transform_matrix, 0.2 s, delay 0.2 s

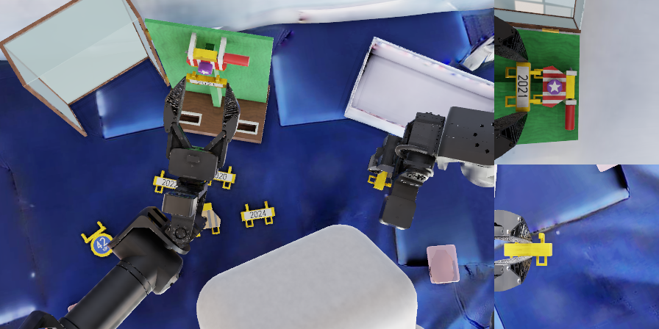R 296 -261 65, 1 1 -100, 45 89 1, 18. L 466 53 250, 90 -30 33, -32 -95 1, 68. Camera 151 33 1132, 18 -3 -98, -15 -99 0
right matrix: -0.894 0.449 0.007 0.296 0.449 0.894 0.009 -0.261 -0.002 0.012 -1.000 0.065; gripper: 0.018
left matrix: -0.312 -0.317 0.896 0.466 0.113 -0.948 -0.296 0.053 0.943 0.009 0.331 0.250; gripper: 0.068

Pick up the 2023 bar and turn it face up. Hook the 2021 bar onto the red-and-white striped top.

right matrix: -0.894 0.448 0.007 0.296 0.449 0.894 0.009 -0.261 -0.002 0.011 -1.000 0.065; gripper: 0.006
left matrix: -0.311 -0.324 0.894 0.471 0.109 -0.946 -0.305 0.052 0.944 0.002 0.329 0.251; gripper: 0.056
